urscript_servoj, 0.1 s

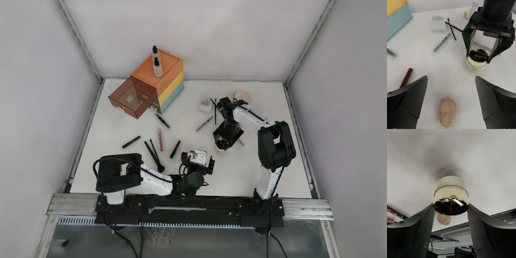R joints 24 106 77 -61 0 63, 278 -149 71, -1 0 -100, -64 -77 1, 54. L joints -83 102 38 49 -67 -14, 195 -44 123, 96 -27 -10, -27 -96 2, 85. Camera -196 -7 989, 52 0 -86, 2 -100 1
servoj([0.4131, 1.8496, 1.3401, -1.0721, -0.0052, 1.0985]) # right
rq_move(92) # right
servoj([-1.4559, 1.7825, 0.6624, 0.8602, -1.1754, -0.2452]) # left
rq_move(2) # left

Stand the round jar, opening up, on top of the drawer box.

servoj([0.4491, 1.8192, 1.4780, -1.2300, -0.0039, 1.2088]) # right
rq_move(215) # right
servoj([-1.4501, 1.7740, 0.6727, 0.8423, -1.1831, -0.2324]) # left
rq_move(0) # left
